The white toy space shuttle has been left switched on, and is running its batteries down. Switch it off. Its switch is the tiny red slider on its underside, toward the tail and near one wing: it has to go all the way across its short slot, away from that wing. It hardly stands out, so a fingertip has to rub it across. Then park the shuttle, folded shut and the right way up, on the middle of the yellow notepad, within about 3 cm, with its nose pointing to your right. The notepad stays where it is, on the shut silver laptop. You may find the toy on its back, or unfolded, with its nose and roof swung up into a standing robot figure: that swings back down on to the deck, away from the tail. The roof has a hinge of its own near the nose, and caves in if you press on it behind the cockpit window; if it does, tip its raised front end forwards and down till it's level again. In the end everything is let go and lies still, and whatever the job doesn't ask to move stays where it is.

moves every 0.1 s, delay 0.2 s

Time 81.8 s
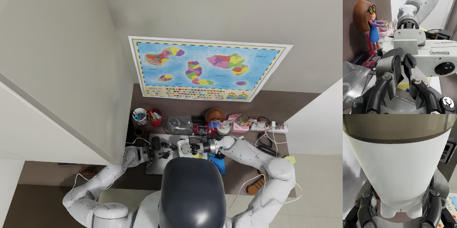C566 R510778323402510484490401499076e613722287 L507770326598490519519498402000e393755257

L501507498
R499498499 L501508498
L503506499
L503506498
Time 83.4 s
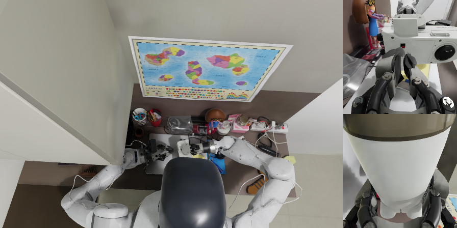C566 R510777323402510483490401499076e613722287 L502776324598490519519498402000e392755255

L497502500
L498501500
L498501500e497496503
L500500500e497496503
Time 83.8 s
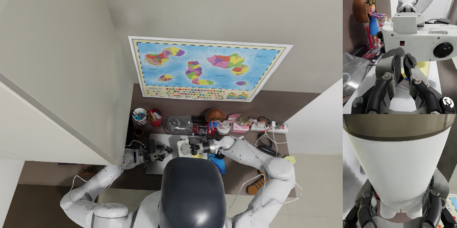C566 R510777323402510483490401499076e613722287 L501777324598490519519497402000e392754255

L503500500
L504500501
L500500500
L500500500
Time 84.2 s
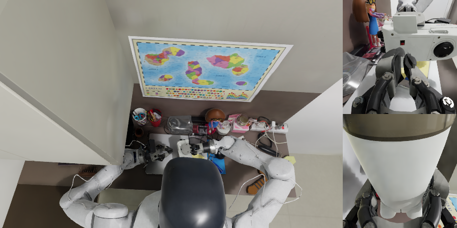C566 R510777323402510483490401499076e613722287 L501777324598490519519498402000e391753256

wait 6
R501501500504500497490 L486500497500500500540
R502502499507499494490 L471500494500500500540
R502501498509499493490 L462502493500500501540
R501500499506499495490 L475502495500500501540
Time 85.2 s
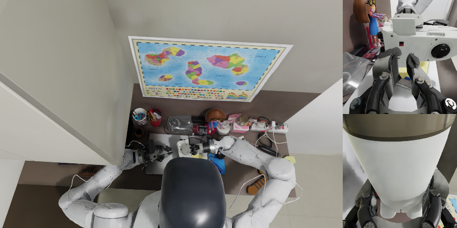C566 R510778323402514484487401495076e613721287 L498776323598490519519497402019e390752255

R501499499506498495490 L475502494500500500540
R501501498508498493490 L469500492500500499540
R501501498509498493490 L462502493500500501534
R501500499506499495490 L474503496500500501520
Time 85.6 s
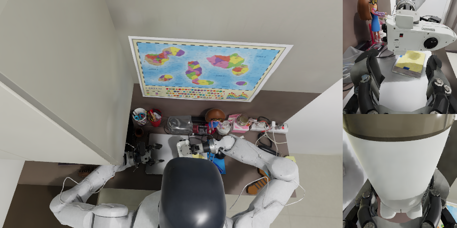C566 R511779323404524484479403485076e614717286 L487776320598489519519498402078e384746252

R502500499506498495490 L474503496499500501508
R502501498508497493490 L468501493
R501501499509497492490 L461503493
R501499499506498495490 L474503495
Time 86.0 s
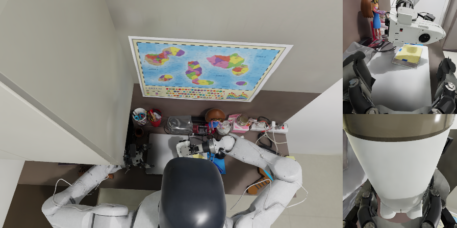C566 R511780322407534484471408474076e615713285 L476777317598490519518498402104e380739249

R501500499507497494490 L489503499
R503503498511495490490 L498500500
R502502498513494488490
R501501498513493488490e501489498
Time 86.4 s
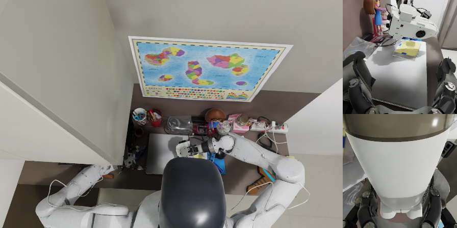C566 R512781322412545485463415462076e615709285 L468777315598491519519497402104e378735247

R501501498513492488490e499490500
R501501498512492488490
R501502498512491487490 Le499495505
R501502497511491487490 Le499495505
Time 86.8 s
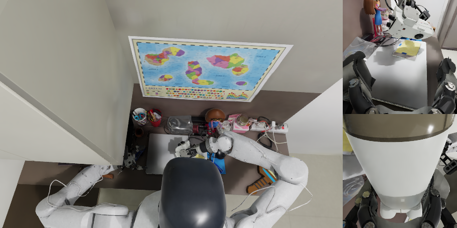C566 R513783321422562487454431444076e615704285 L467777316598491519519497402104e378734247

R502503497511490487490
R503504497510489487490
R503504497509489487490
R502504498509489487490
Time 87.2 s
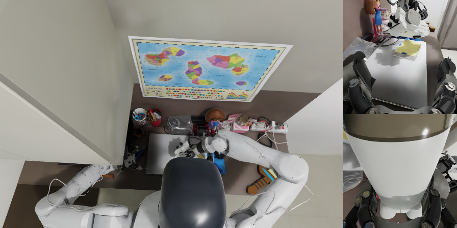C566 R514785321436576490452450428076e611698287 L467777316598491519519497402104e377733248

R502505498509489487490
R503505498509488487490
R503506497508488486490
R503506498507488486490
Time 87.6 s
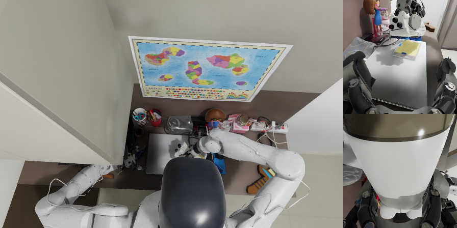C566 R515787320452588492457469415076e605692290 L467777315598491519519497402104e377733248

R503507498506487486490
R503508499506487486490
R503509499505487486490
R504509499505487486490e464482509 Le499496504
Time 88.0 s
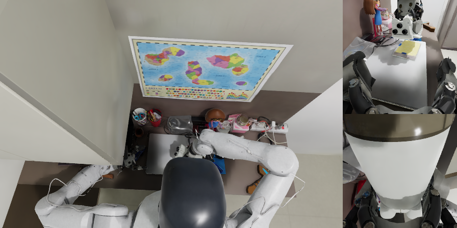C566 R517789319471596495468486406076e596687294 L467777315598491519519497402104e377733249

R504512500504487486490e459481508 Le499496504
R505513501504487485490
R504515501503491489490
R502515500502495494490
